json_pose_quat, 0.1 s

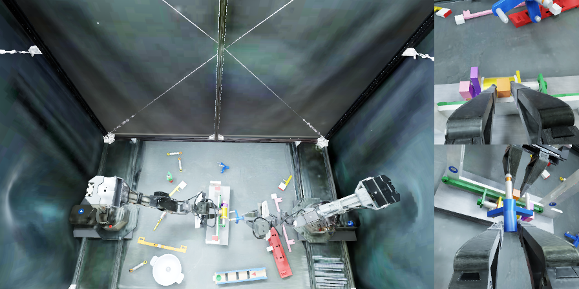R -19 -119 152, 15 84 -53, 89 12 45, 13. L 17 -15 90, 0 -91 -41, -100 4 -9, 13. Camera -219 19 1244, 45 -2 -89, 1 -100 2
{"right": {"position": [-0.019, -0.119, 0.152], "rotation": [0.197, -0.493, -0.722, -0.444], "gripper": 0.013}, "left": {"position": [0.017, -0.015, 0.090], "rotation": [0.364, 0.566, -0.622, 0.401], "gripper": 0.013}}

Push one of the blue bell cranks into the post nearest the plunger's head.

{"right": {"position": [-0.043, -0.117, 0.141], "rotation": [0.174, -0.521, -0.711, -0.438], "gripper": 0.000}, "left": {"rotation": [0.363, 0.565, -0.623, 0.400], "gripper": 0.000}}
